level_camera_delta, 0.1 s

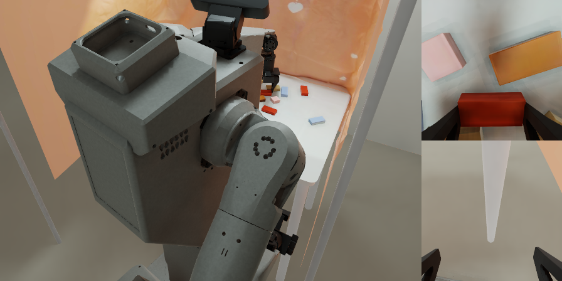R 241 1104 749, 40 61 68, 86 0 -51, 89. L 229 893 1315, -1 99 -14, -100 0 4, 57. Base. Head 22 52. Camera 912, 0 67 74, 100 0 0

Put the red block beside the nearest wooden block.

R500500500500500500499 L498497499500500501496
